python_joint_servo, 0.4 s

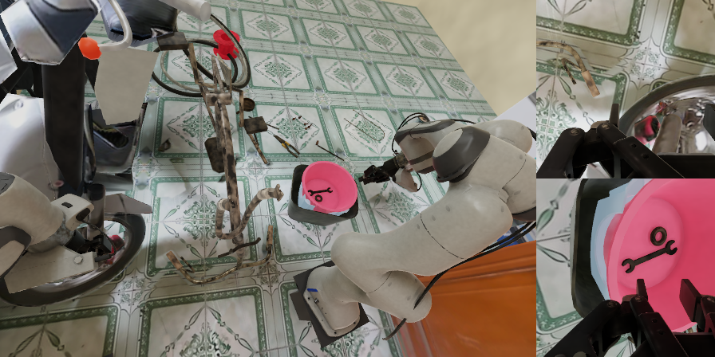R joints -61 21 4 -124 25 125 -54, 327 -751 369, 16 45 -88, 34 81 47, 36. L joints -68 -36 49 -157 25 120 -41, 301 271 483, -16 0 -99, 4 100 -1, 76. Camera 65 -4 1218, 40 -33 -86, -36 -91 19
right.servo_j([-1.060, 0.370, 0.069, -2.171, 0.440, 2.189, -0.948])
right.gripper.move(0.036)
left.servo_j([-1.184, -0.630, 0.858, -2.740, 0.443, 2.101, -0.711])
left.gripper.move(0.076)

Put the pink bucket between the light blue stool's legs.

right.servo_j([-1.056, 0.356, 0.072, -2.191, 0.427, 2.205, -0.914])
